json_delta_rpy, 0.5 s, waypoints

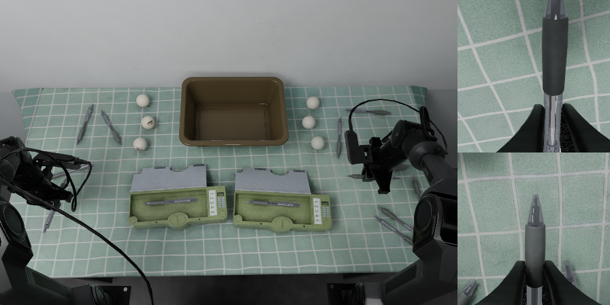R 306 -368 74, -3 1 -100, 100 -6 -3, 10. L 238 436 75, -15 3 -99, -18 -98 0, 10. Camera 4 12 871, 42 -2 -91, -2 -100 1

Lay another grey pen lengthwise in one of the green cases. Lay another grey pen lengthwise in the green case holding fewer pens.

{"right": {"position": {"x": 2.9, "y": -2.4, "z": 4.8}, "rotation": {"roll": -0.3, "pitch": -0.5, "yaw": -0.1}, "grip": 0.01}, "left": {"position": {"x": 1.5, "y": 0.0, "z": 4.7}, "rotation": {"roll": -0.2, "pitch": -0.1, "yaw": -0.2}, "grip": 0.02}}
